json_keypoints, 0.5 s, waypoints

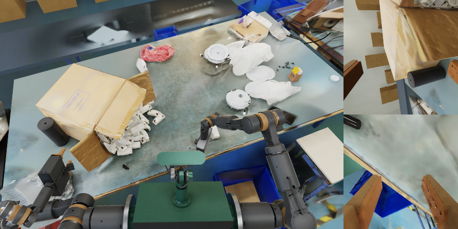R 418 -155 58, 1 -8 -100, 90 -43 4, 34. L 250 497 368, 94 0 -35, -35 1 -94, 72. Camera -121 19 1216, 57 1 -82, -1 -100 -2
{"right": {"points": [416.3, -145.3, 177.6, 393.4, -143.3, 56.8, 441.8, -166.4, 59.2]}, "left": {"points": [137.7, 497.6, 410.1, 234.2, 497.6, 325.2, 266.2, 496.5, 411.4]}}

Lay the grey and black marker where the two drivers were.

{"right": {"points": [352.3, -49.6, 160.3, 337.6, -77.4, 41.4, 383.9, -50.5, 41.5]}, "left": {"points": [137.7, 498.0, 410.0, 234.1, 497.9, 325.0, 266.2, 496.7, 411.2]}}
